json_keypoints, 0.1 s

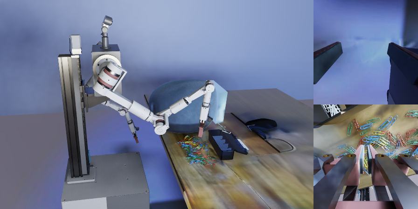R 581 -354 72, -10 5 -99, -43 -90 0, 6. L 284 432 -336, 30 0 -95, 1 -100 0, 78. Base. Camera 25 -1959 873, 17 92 -34, 98 -18 0
{"right": {"points": [593.3, -360.7, 191.2, 587.1, -342.6, 72.0, 575.8, -366.2, 71.9]}, "left": {"points": [247.5, 431.3, -221.6, 284.2, 382.4, -336.0, 283.6, 480.6, -336.0]}, "base": [0.0, 0.0, 0.000]}

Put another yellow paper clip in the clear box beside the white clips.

{"right": {"points": [586.4, -359.9, 184.9, 579.8, -342.0, 65.8, 568.1, -364.4, 65.7]}, "left": {"points": [247.7, 431.2, -221.6, 284.5, 382.3, -335.9, 283.9, 480.4, -336.0]}, "base": [-0.2, 0.0, -0.001]}
